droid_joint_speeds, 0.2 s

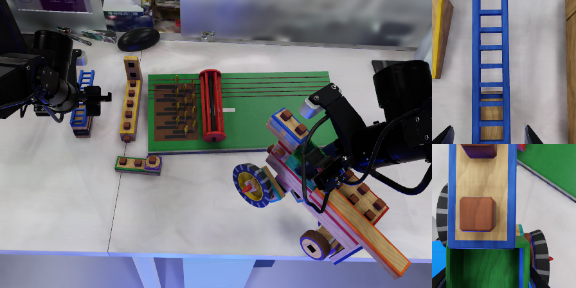R joints 14 85 82 -61 -24 -25, 320 -149 200, 26 50 -83, 72 -67 -17, 52. L joints -1 112 87 -32 -4 -7, 495 307 72, 50 6 -87, 12 -99 0, 53. Camera -10 8 700, 57 0 -82, 7 -100 5

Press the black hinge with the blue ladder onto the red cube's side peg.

[0.07, 0.49, 0.61, -0.54, 0.07, -1.26, 0.87, 0.00, -0.01, -0.01, 0.02, 0.04, 0.02, 0.39]
